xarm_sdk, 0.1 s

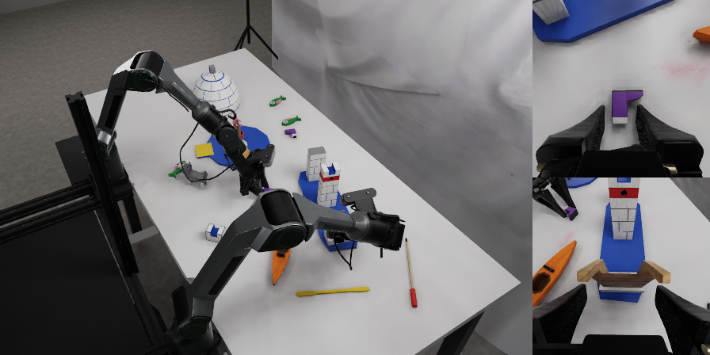R 443 -253 108, 21 68 -70, 96 -29 0, 79. L 364 44 17, 34 -32 -88, -67 -74 1, 36. Camera -127 -825 1009, 36 63 -69, 86 -50 0
right.set_servo_cartesian([442.9, -253.0, 108.1, -179.8, -45.5, 73.0])
right.set_gripper_position(675)
left.set_servo_cartesian([363.8, 44.5, 17.2, 179.3, -28.1, -41.7])
left.set_gripper_position(309)

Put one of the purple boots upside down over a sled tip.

right.set_servo_cartesian([443.1, -253.1, 108.4, -179.8, -45.5, 73.0])
right.set_gripper_position(690)
left.set_servo_cartesian([368.8, 43.7, 18.9, 180.1, -29.4, -41.5])
left.set_gripper_position(307)
